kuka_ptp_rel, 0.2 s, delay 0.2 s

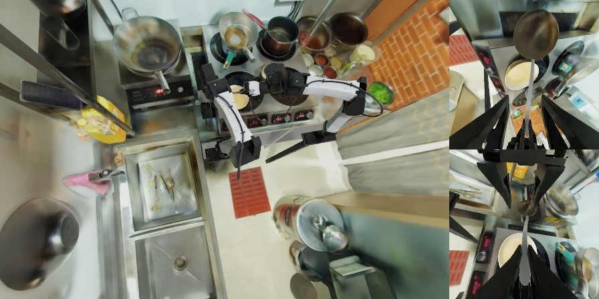R joints 62 106 91 -22 -5 -39, 240 183 568, 30 74 -60, 88 2 47, 11. L joints 13 64 65 -70 24 -78, 240 286 555, 41 -32 -86, 91 2 42, 50. Camera -185 423 1288, 21 -13 -97, -19 -98 9

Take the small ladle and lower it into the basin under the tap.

R: GRIP(0.0)
L: PTP_REL {A1 0.01, A2 0.07, A3 0.16, A4 -0.16, A5 0.10, A6 -0.09}
L: GRIP(50.2)
